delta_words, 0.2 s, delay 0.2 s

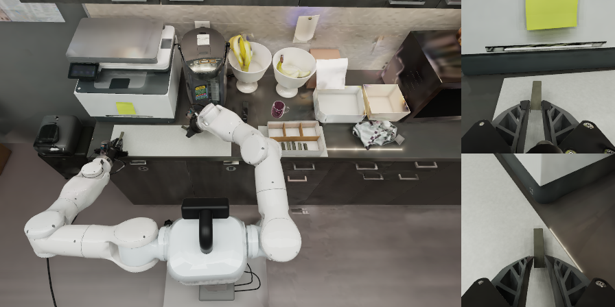R -183 1137 758, -50 81 31, 52 -1 86, 11. L -510 1131 679, 9 39 91, 99 1 -10, 13. Camera 1167, 2 88 48, 100 -2 0

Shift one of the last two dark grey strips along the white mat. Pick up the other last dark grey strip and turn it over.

R right 39 up 4 near 31 tipnear 1 cw 6 close 2 L right 38 up 41 near 15 tipaway 6 cw 1 tipright 1 close 6
